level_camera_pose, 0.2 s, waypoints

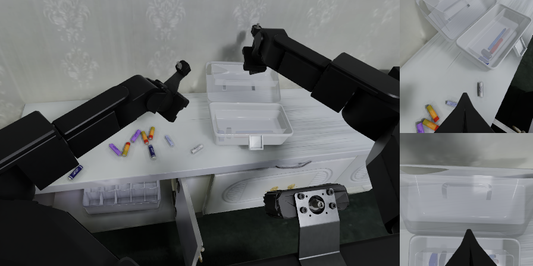R 232 522 770, -4 91 41, 99 -2 14, 0. L 11 518 567, 51 67 54, 72 0 -69, 0. Base. Camera 1022, 9 73 67, 99 -12 0
R558630443496591541599498514000 L503630392551567554572500431000 B500500500

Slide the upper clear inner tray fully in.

R558630448496590544599499513000 L503630392551567553572500431000 B500500501
